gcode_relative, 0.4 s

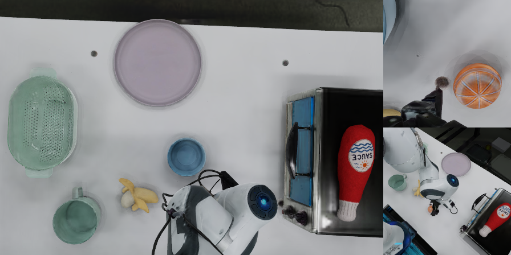R 293 -32 36, -24 24 -94, -70 -71 0, 82. Camera 497 30 1063, 5 -4 -100, 2 -100 4

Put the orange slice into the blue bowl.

G91 G1 X-1.7 Y1.6 Z-8.7 A0.1 B0.1 C0.0 S41.9
